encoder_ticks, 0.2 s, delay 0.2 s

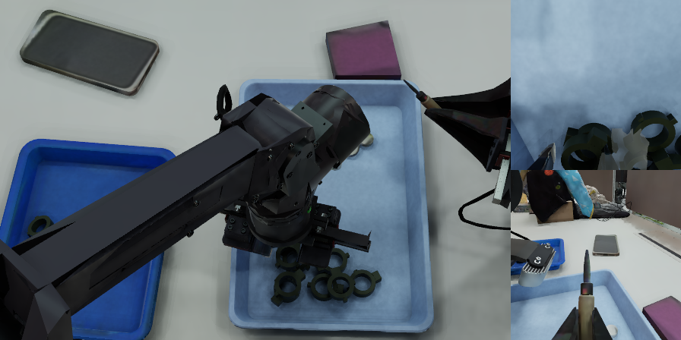R joints -5 124 61 62 -77 -1, 458 -175 121, 32 95 -1, 95 -32 -4, 10. L joints -43 134 116 -67 -2 -26, 349 -25 28, 3 -3 -100, -28 -96 2, 36. Camera 12 -18 860, 46 3 -89, 0 -100 -3
1996,3462,2747,2756,1177,2031,10,1563,3573,3370,1290,2028,1757,36

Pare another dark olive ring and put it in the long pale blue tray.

1996,3462,2747,2756,1177,2031,0,1578,3537,3390,1229,2029,1795,36
